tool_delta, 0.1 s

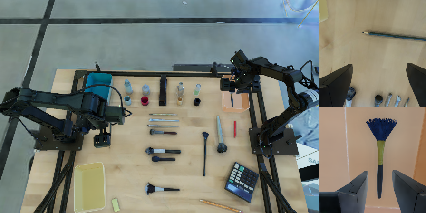R 377 992 527, -5 100 1, 100 5 -4, 27. L -226 880 296, 0 100 0, -15 0 99, 60. Camera 1046, 0 91 41, 100 0 0

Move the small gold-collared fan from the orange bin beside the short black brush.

R500501514500500500499 L500500500500500500499
